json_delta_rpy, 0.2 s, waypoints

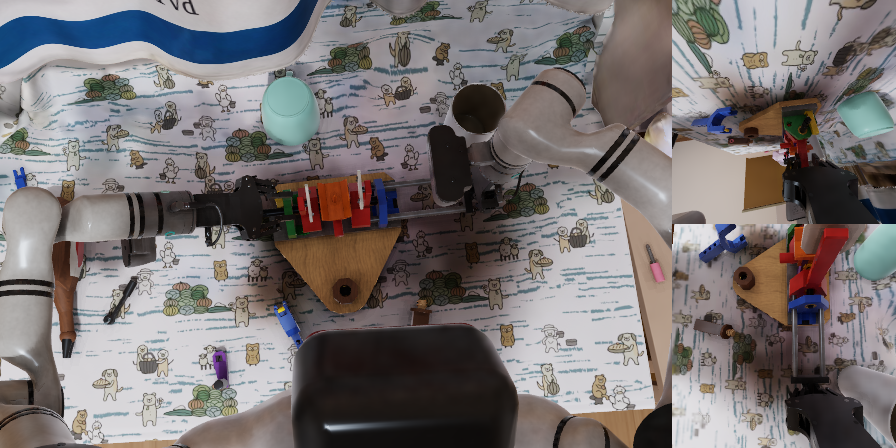R 335 -204 51, -1 0 -100, 100 6 -1, 16. L 312 91 121, 12 -86 -50, 99 5 14, 28. Camera 109 28 964, 20 -1 -98, -7 -100 0

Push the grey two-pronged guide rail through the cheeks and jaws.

{"right": {"position": {"x": 0.0, "y": 0.1, "z": -0.1}, "rotation": {"roll": -0.3, "pitch": 0.1, "yaw": -0.1}, "grip": 0.00}, "left": {"position": {"x": 0.4, "y": -9.0, "z": -5.8}, "rotation": {"roll": -0.2, "pitch": 0.1, "yaw": -0.2}}}
